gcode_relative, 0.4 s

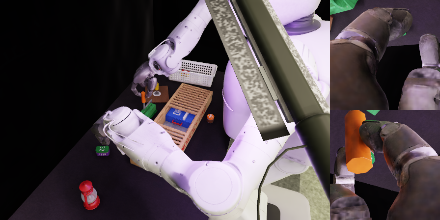R 514 11 136, -1 -1 -100, -99 11 1, 14, tips -44 -83 196, -43 -105 196, -26 -77 96, -5 -81 91, 14 -87 80. L 498 258 142, 6 -34 -94, 98 18 0, 16, tips -40 83 193, -39 105 192, -22 72 103, -2 75 100, 16 82 88. Camera 82 756 804, 30 -69 -66, -91 -40 1

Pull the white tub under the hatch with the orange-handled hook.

T1 G91 G1 X-0.6 Y2.8 Z2.0 A0.2 B-0.4 C0.9 S0.0
T2 G91 G1 X0.0 Y0.0 Z0.0 A0.0 B0.0 C0.0 S18.5
